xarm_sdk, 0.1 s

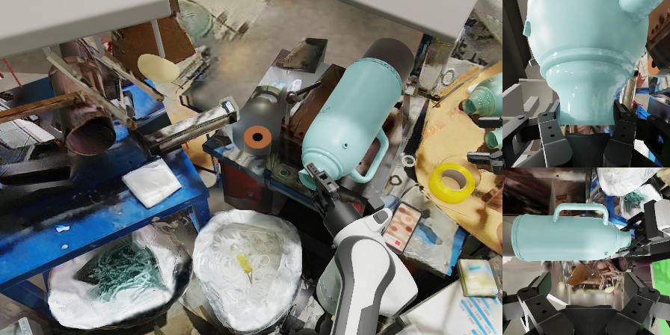R 537 -339 506, 30 80 -52, -94 35 0, 85. L 508 -42 342, 81 58 -7, -2 -9 -100, 57. Camera 20 24 1147, 52 8 -85, 14 -99 0
right.set_servo_cartesian([536.6, -338.6, 506.0, -179.9, 58.7, -110.2])
right.set_gripper_position(850)
left.set_servo_cartesian([507.6, -41.6, 341.9, -94.2, -3.6, -54.1])
left.set_gripper_position(566)

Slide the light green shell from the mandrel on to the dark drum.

right.set_servo_cartesian([536.6, -338.8, 506.0, -179.9, 58.8, -110.2])
left.set_servo_cartesian([537.5, -55.3, 341.1, -94.1, -3.4, -53.9])
left.set_gripper_position(165)
